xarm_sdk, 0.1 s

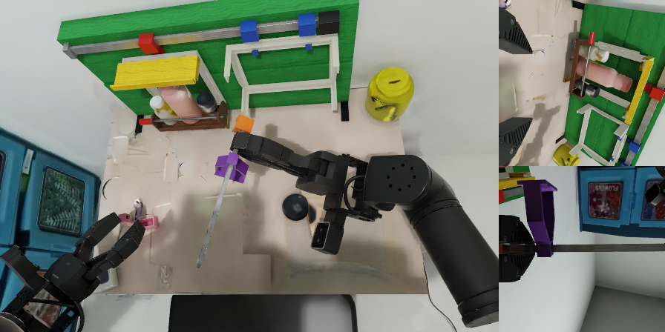R 359 -79 332, 22 83 50, -13 -49 86, 10. L 261 190 184, 80 -40 -44, -24 -89 37, 82. Camera 150 -205 829, 32 21 -93, 3 -98 -21
right.set_servo_cartesian([358.5, -78.5, 332.2, 59.8, 0.0, 165.0])
right.set_gripper_position(80)
left.set_servo_cartesian([261.4, 189.5, 183.6, 139.7, -54.7, 19.4])
left.set_gripper_position(650)

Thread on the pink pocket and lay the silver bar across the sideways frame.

right.set_servo_cartesian([358.6, -78.6, 332.3, 59.7, 0.0, 165.0])
right.set_gripper_position(0)
left.set_servo_cartesian([246.5, 212.7, 138.4, 156.4, -50.3, 16.6])
left.set_gripper_position(740)
